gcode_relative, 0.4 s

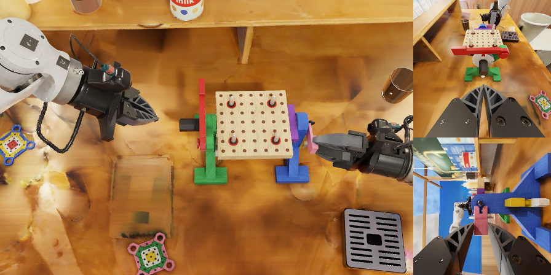R 366 -184 126, 26 97 2, 0 2 -100, 25. L 424 130 158, -2 -69 -72, -100 1 1, 6. Camera 94 39 784, 42 -1 -91, -4 -100 0

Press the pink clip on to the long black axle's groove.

T1 G91 G1 X5.6 Y0.5 Z0.1 A0.0 B0.0 C0.0 S0.0
T2 G91 G1 X0.0 Y0.0 Z0.0 A0.0 B0.0 C0.0 S5.1
